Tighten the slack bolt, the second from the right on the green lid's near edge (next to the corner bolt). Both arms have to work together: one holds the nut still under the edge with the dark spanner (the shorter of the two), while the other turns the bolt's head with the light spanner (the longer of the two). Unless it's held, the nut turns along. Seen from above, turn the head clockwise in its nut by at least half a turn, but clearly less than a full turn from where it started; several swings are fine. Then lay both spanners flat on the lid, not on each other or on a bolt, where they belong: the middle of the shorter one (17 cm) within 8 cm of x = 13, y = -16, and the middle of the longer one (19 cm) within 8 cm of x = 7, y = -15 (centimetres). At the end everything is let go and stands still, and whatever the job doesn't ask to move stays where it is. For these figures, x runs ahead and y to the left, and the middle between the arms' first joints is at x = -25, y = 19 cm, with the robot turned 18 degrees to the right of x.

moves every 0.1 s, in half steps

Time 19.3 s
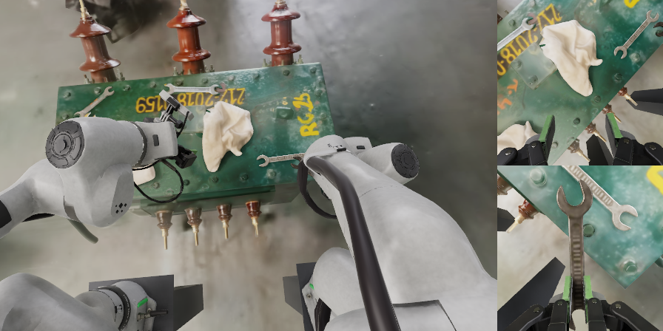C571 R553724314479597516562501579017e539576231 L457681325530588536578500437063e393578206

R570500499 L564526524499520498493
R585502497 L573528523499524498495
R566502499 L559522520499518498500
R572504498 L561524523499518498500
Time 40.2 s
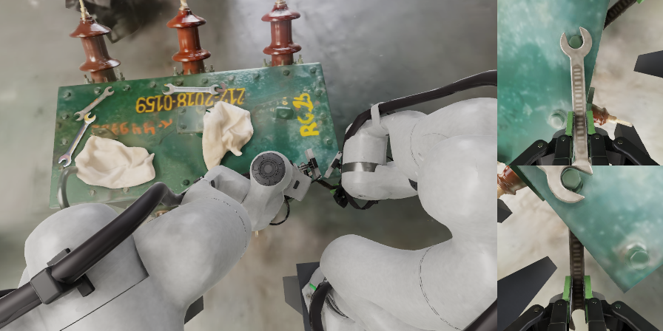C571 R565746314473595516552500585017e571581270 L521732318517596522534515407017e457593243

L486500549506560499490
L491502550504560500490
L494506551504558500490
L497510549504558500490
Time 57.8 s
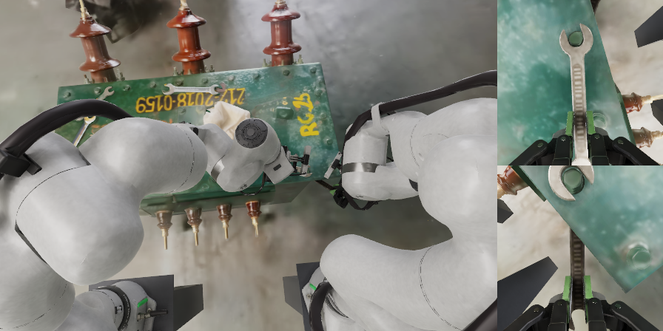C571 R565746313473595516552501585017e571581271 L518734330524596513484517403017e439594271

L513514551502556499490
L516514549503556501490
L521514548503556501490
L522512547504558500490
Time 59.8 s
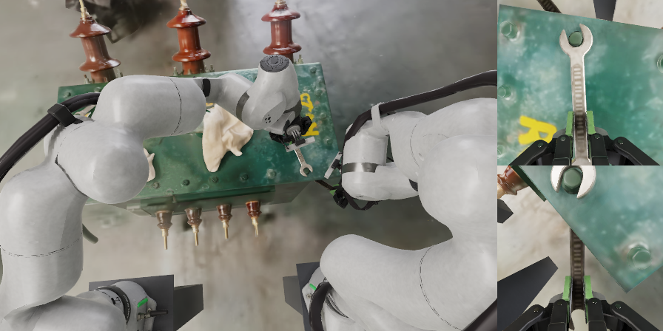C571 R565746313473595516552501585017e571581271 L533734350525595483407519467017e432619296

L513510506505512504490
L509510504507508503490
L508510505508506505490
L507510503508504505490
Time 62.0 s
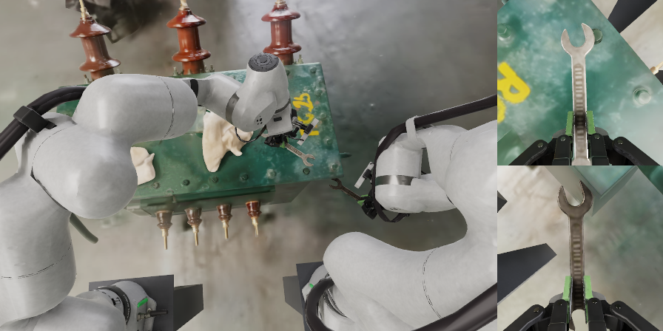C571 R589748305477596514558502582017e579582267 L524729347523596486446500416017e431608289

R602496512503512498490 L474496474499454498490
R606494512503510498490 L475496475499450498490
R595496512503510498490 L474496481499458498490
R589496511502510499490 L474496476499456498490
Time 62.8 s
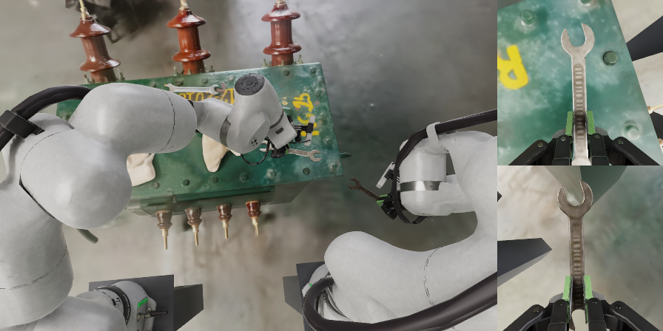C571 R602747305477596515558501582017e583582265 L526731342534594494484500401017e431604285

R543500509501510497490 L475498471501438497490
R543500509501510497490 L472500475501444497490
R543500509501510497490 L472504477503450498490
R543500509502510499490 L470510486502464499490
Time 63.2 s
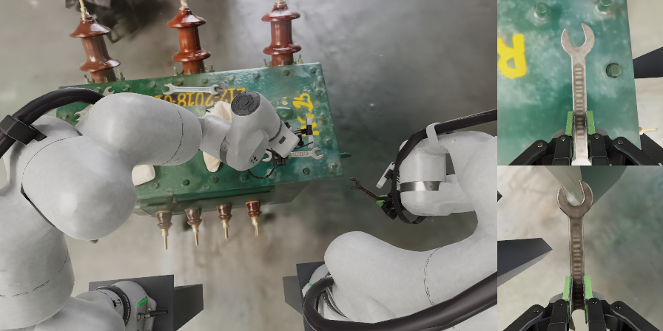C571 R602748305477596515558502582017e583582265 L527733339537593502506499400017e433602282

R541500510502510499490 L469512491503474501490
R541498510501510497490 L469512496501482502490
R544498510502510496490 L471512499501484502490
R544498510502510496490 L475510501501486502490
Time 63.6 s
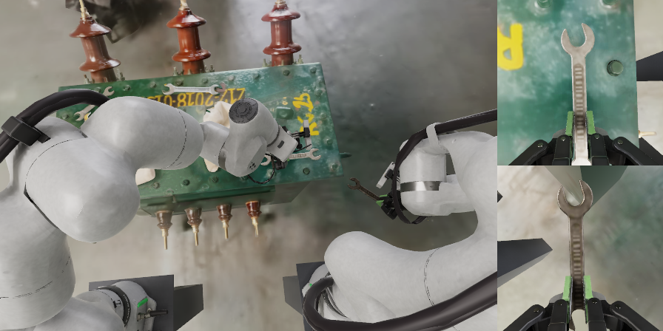C571 R602748305477596515558502581017e583583265 L525735338537593503510499401017e434602282

R543498509502510496490 L478512499501488502490
R543498509502510496490 L481516500501488502490
R543498509502510496490 L483516499502488499490
R543498509502510496490 L484514501502488499490
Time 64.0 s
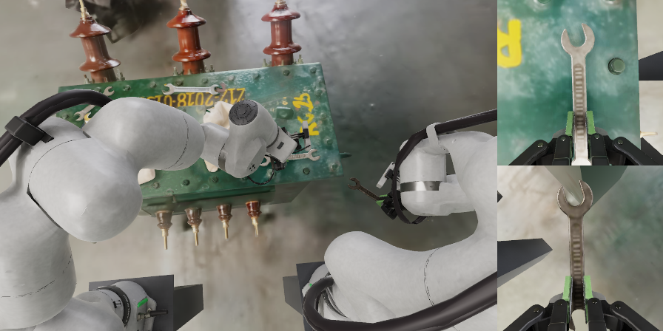C571 R602748305477596515558502581017e583583265 L525737338537593504511500401017e435602282

R543498509502510496490 L484510501500490500490
R539500509501508497490 L482506502500490500490
R528502506501506497490 L482502502500490500490
R514504503 L483502503501490502490
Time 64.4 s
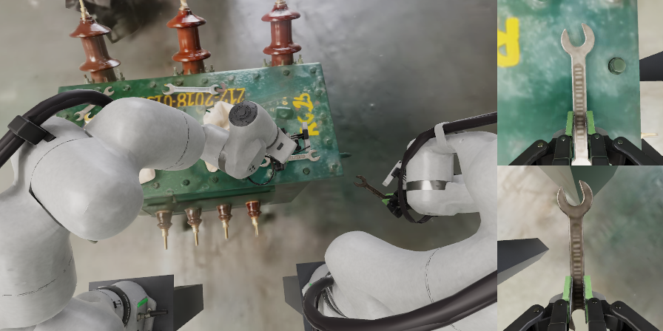C571 R607747306478596517561500579017e584583265 L525738337537593504511499401017e435603283

R506504501 L483502503501490502490
L483502503501490502490
L483500503502490499490
L485500502502490499490
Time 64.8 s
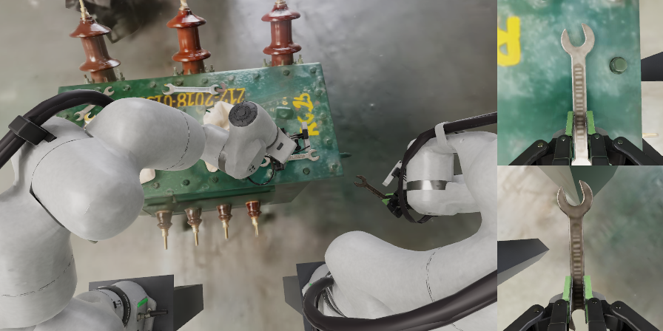C571 R607747306478596517561500579017e585583265 L525738338537593504512500401017e435603283

L484500501500490500490
L485500498500492500490
L485500498500492500490
L486500497500492500490
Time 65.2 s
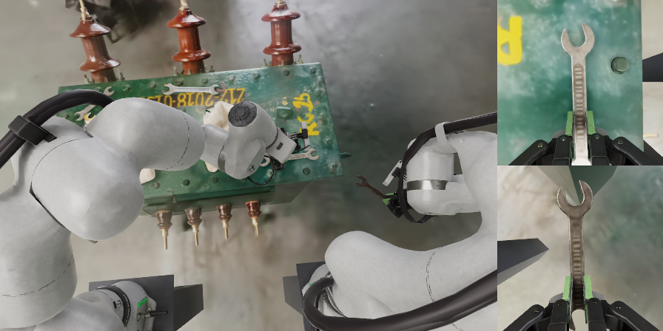C571 R607747306479596517561500579017e585583265 L525738338537593505513500401017e435603283

L486500497500492500490
L486500497500492500490
L486500497500492500490
L486500497500492500490
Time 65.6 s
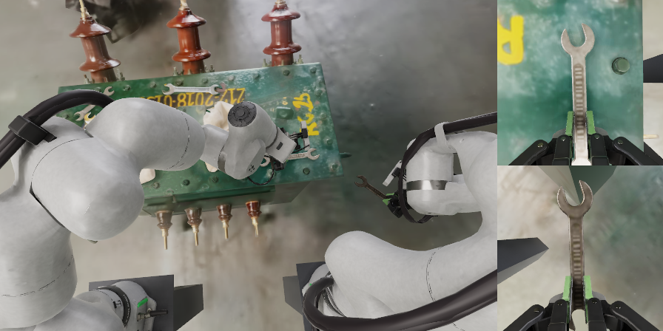C571 R608748306479596516561500579017e585583265 L525738338537593505513500401017e435603283

L486500497
L485500495
L487500494
L490498495
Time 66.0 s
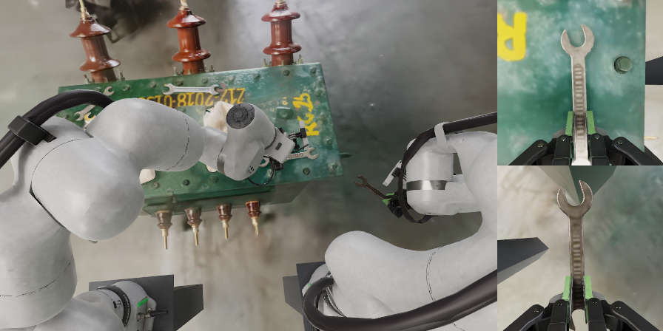C571 R608748306479596516561500579017e585583265 L524738338537593506516500401017e435603283

L490498495
L491498494
L491498494
L492498495
R497488499 L492496495499500503517
R499476498 L492494495499500503517
R499446498 L492488495499500503517
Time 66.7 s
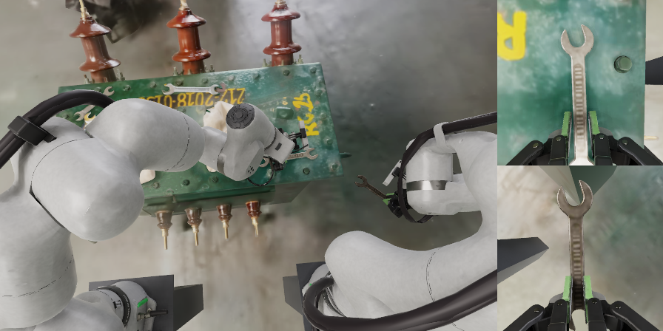C571 R608747306479597516561500579017e584583264 L524738338537593506516500401029e435603282

R497416499 L492482495499500503508
R493416497 L492482495
R484396493 L489466493
R478384490 L488452491
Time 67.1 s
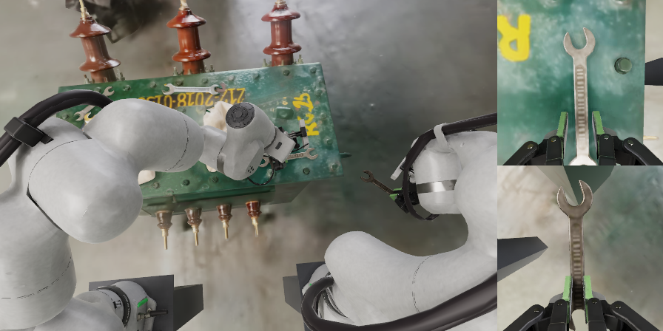C571 R610739308479596516561500579017e577579260 L524737339537593507517501401033e435602282

R453394503501492502490 L470434486
R433406518501484502490 L454420479497500507500
R439436512500486500490 L456436478496500505500
R428464521500482500490 L441442473497498507500
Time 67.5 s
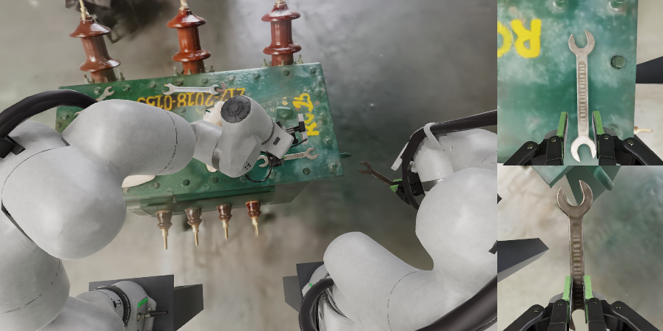C571 R604726312478596516557499582017e563575251 L521727339536593508518502402033e432595276

R423484527498480501490 L432448470495498508500
R413494538498476501490 L422450466495498508500
R430494527499482503490 L437460471494500506500
R430496532499482503490 L432458470497500507500
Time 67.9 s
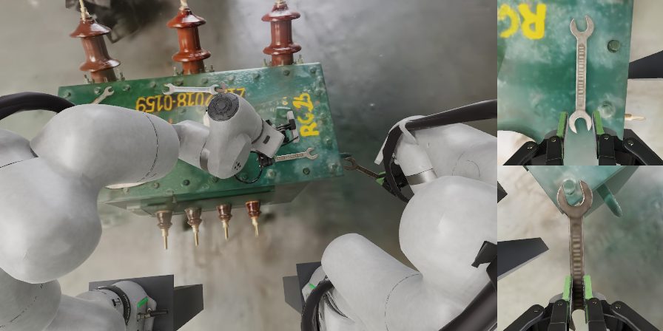C571 R594726318477597512547500588017e560575251 L512721336534594508522501402033e427589270

R432496538499480503490 L426456468497500507500
R423498550501478502490 L417452465497500507500
R439498542502484503490 L434460470497502507500
R437500546500482504490 L429456469498502508500
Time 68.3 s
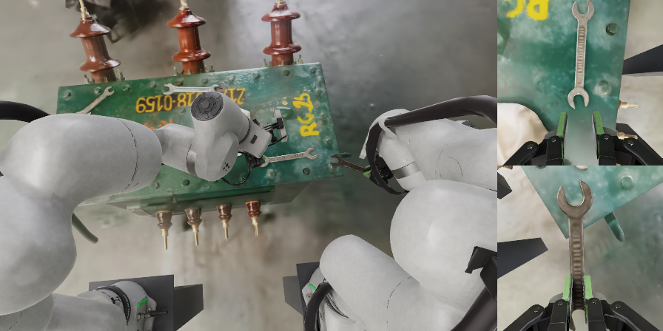C571 R585726323476597510538500593017e558575253 L503716334533594509525500403033e423584262

R435504550500482504490 L426454468498502508500
R424506559500478504490 L420450465498502508500
R440506547499482503490 L434460470499504506500
R438506548501482502490 L432458470500504507500
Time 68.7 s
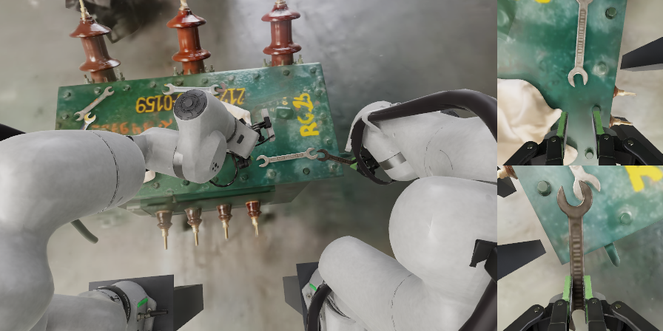C571 R576726330475596507528500596017e559575256 L495711331530595509527500404033e421579253

R436508552501480502490 L428456467498502508500
R427508560501476502490 L420452465498502508500
R442506548499482503490 L435460472499502506500
R439508550499482503490 L438462475499504506500
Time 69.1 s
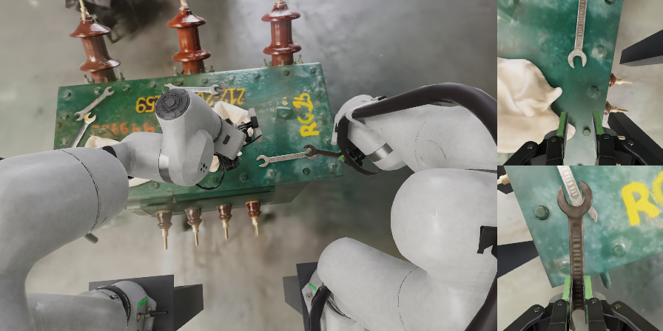C571 R567726336474596504518500598017e560576260 L486706328528595509529500404033e419576243

R437508553499480503490 L440466476499504506500
R427508560501478502490 L439466477497502507500
R441508549501484502490 L451472481499504506500
R436508549501482502490 L462476484499504506500
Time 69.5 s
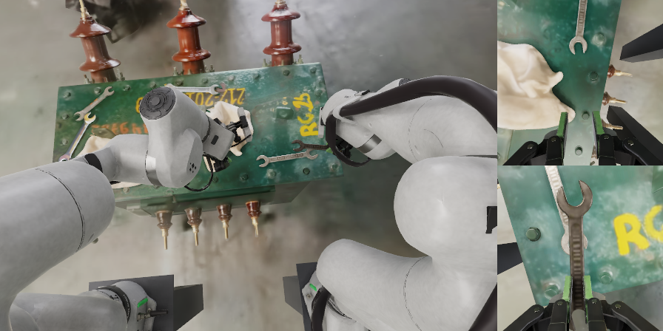C571 R558727343474597502508500600017e562578265 L479702327526596509531500405033e418575235

R434508553499480503490 L469482484498506504500
R425508561499476503490 L472486485498506504500
R438506548499484503490 L476490489498506504500
R437510546498484504490 L482492490499506503500
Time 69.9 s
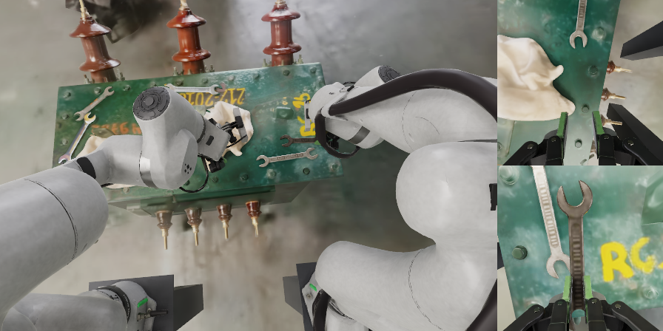C571 R549728350475597500498500600017e564580270 L477700326525596509531501405033e418575232

R442514543498482504490 L488494491498506501500
R442514543498482504490 L490494492498506501500
R455512533498488504490e503518538 L491496494498506501500
R465520524498492504490e503520538 L491496494498506501500
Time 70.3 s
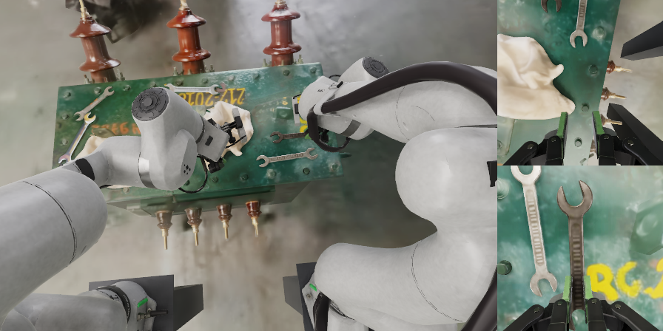C571 R542729356474597498490499600017e566583276 L476700325526596509532501405033e418575231

R476526515497494502490 L491496494498506501500
R483526511498494501490 L491496494498506501500
R489528509 L491496494498508501500
R493526507 L491496494498508501500
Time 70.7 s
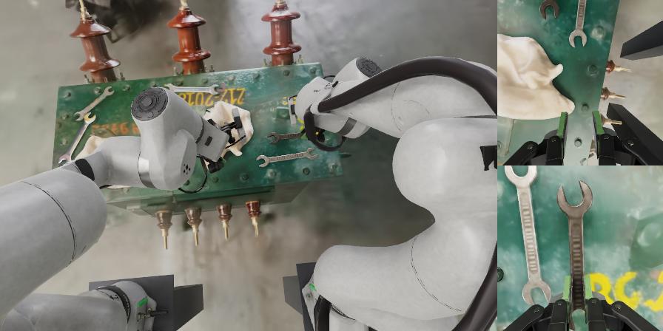C571 R540733357474596497488500599017e566585279 L476700325526596509531501405033e418575231

R494524506 L492496495498506501500
R494522506 L492496495
R494518506 L492496495
R494516506 L492496495
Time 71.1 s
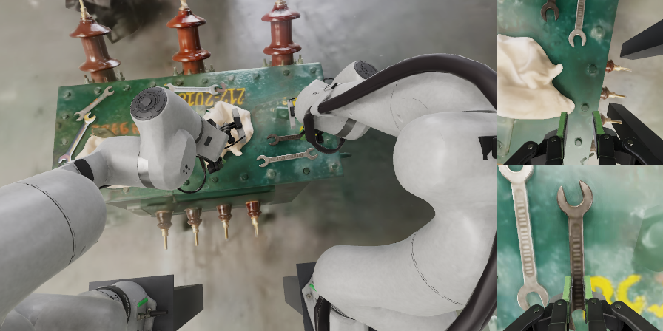C571 R540736357474596497488500599017e568587282 L476700325526596509531501405033e418575231

R495516503 L493498497
R495512503 L495498496
R495508503 L496498498
R496504505 L496498498
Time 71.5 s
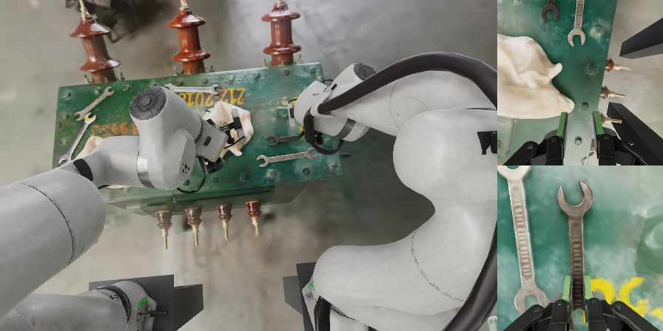C571 R540738357473596497488500599017e568588283 L476700325526596508530500405033e418575230

R496502505 L496498498
R495500503 L496498498
R497500502 L496498498
L496498498
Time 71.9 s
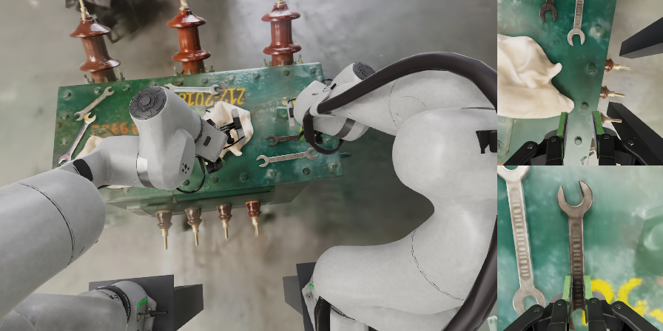C571 R540738357473596497488500599017e568588284 L476700325526596508530500404033e418575230

hold
hold
hold
hold
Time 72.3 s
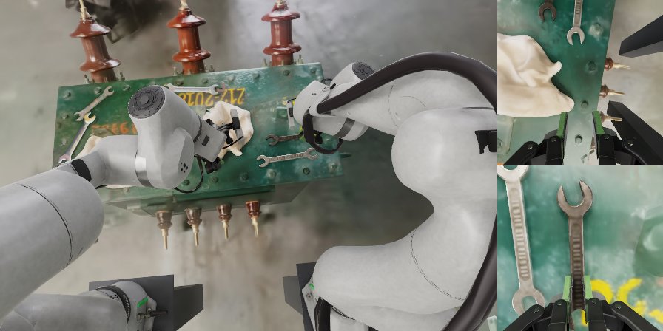C571 R540738357474596497488500599017e568588284 L475700325525596508529500404033e418574230

hold
R500498500498500501517
R500496500498500501516
R500488500498500501516
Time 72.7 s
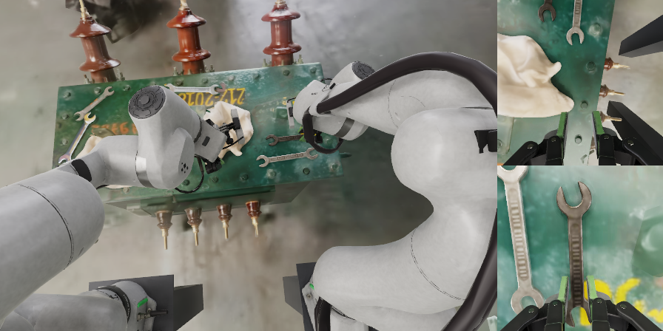C571 R540737358474596497488500599029e568588284 L475700324525596508529500404033e418575230

R501482497498500501508
R503460493
R504438491
R520404490
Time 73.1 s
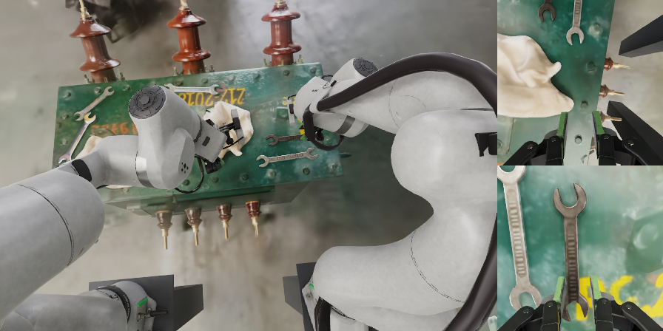C571 R540734360474596497487500599033e567586282 L475700324525596508529500404033e418575230

R531378490
R545368489
R553370486
R543398483
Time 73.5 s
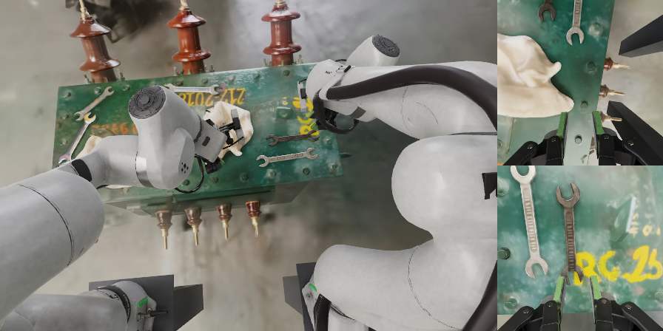C571 R547718361475597497489500599033e563581271 L475700324525596508529500404033e418575230

R531424481
R513456480
R503476479499496506500
R497488480499496506500
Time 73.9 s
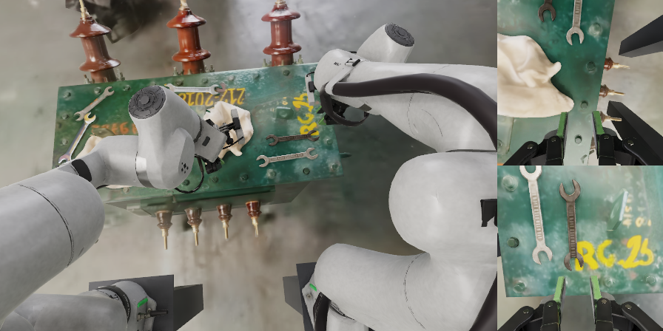C571 R550711361475597497489500599033e561578266 L475700324525596508529500404033e418575230

R497492480499496506500
R498492482499496506500
R498492482499498506500
R498492482499498506500
R498492482499498506500
R498492482
R500492481
R500492481
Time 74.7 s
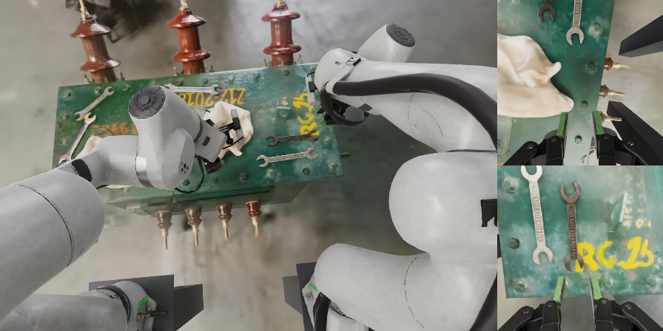C571 R550711361474597497489500599033e561578266 L475700324525596508529500404033e418575230

R501492483
R499492484
R497492483
R498494485
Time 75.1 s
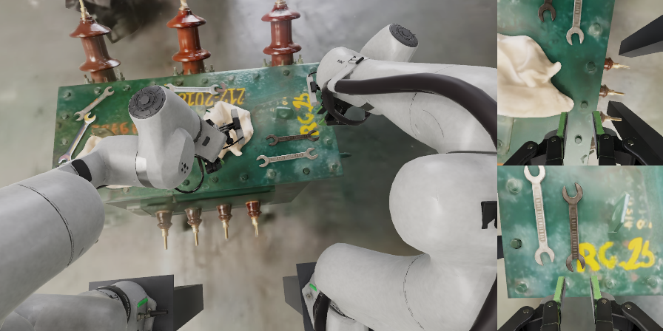C571 R550711360473596497488500599033e561578266 L475700324525596508529500404033e418575230

R500496488
R498498489
R499500491
R499500491
R500500493
R500500493
R500500493
R500500493
R500500493
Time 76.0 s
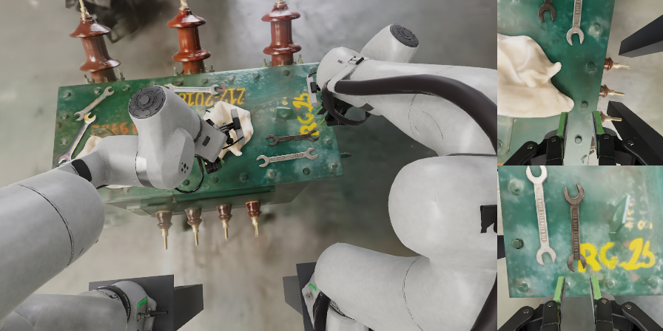C571 R550710360473596497488500599033e561578265 L475700324525596508529500404033e418575230

R500500493
R499500494
hold
hold
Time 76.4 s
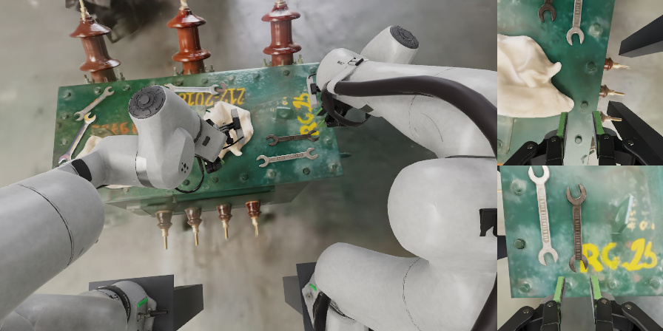C571 R549710359473596497488500599033e560578264 L475700324525596508529500404033e418575230

hold
hold
hold
hold
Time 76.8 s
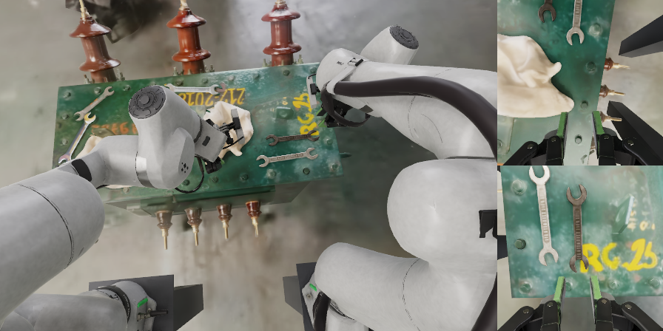C571 R549710358473596497488500599033e560578264 L475700324525596508529500404033e418575230

hold
hold
hold
hold
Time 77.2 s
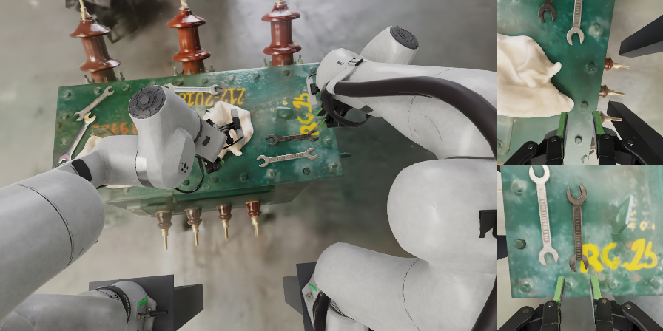C571 R549710358473596497488500599033e560578264 L475700324525596508529500404033e418575230

hold
hold
hold
hold
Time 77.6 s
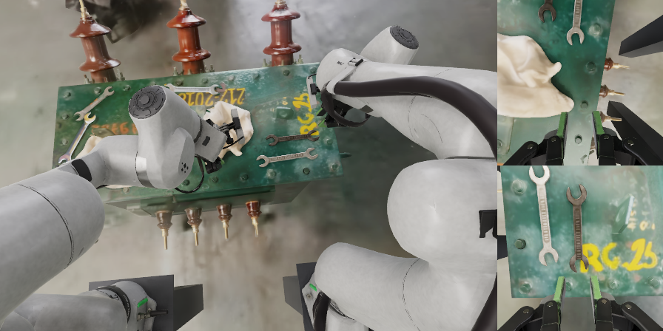C571 R549710358473596497488500599033e560578264 L475700324525596508529500404033e418575230

done
